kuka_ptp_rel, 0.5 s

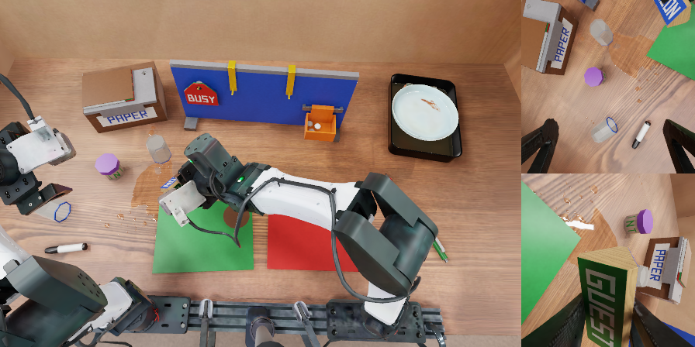R joints 56 107 68 -3 -8 -80, 269 171 121, 31 69 -65, 53 44 72, 36. L joints 46 78 86 -86 26 102, 226 377 264, 44 -18 -88, -79 -54 -29, 94. Camera -47 1 799, 45 0 -89, 1 -100 1

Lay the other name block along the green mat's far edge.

R: PTP_REL {A1 3.43, A2 21.36, A3 36.23, A4 -44.67, A5 13.45, A6 29.89}
R: GRIP(0.0)
L: PTP_REL {A1 -0.33, A2 -0.07, A3 -0.27, A4 0.22, A5 -0.03, A6 -0.25}
L: GRIP(94.8)
